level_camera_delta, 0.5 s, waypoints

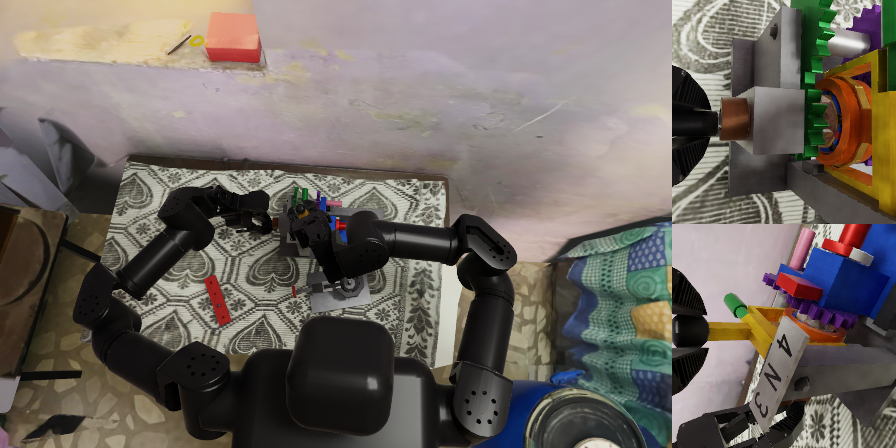R -80 1030 384, -29 67 68, -89 7 -45, 26. L -190 1185 387, 47 88 -2, -5 0 -100, 21. Camera 1243, 1 95 32, 100 -1 0

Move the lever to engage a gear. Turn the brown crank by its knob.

R492501498499499487474 L500500500500500500479
